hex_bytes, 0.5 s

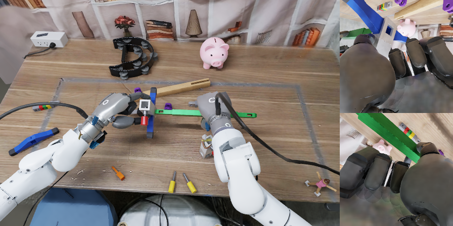R 112 639 399, 13 93 33, -7 34 -94, 16, tips -34 -152 231, -34 -176 231, -9 -140 134, 11 -142 126, 27 -153 114. L -72 631 409, 79 58 18, 4 -36 93, 31, tips -40 149 227, -40 189 228, -13 148 138, 9 151 137, 24 157 119. Camera 786, 0 85 53, 100 0 0

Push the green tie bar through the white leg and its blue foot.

7577FF7FF800800800FFF8008008008008008008008008008008008008008008007FF8047FB800800800FFF800800800800800800800800800800800800800800800
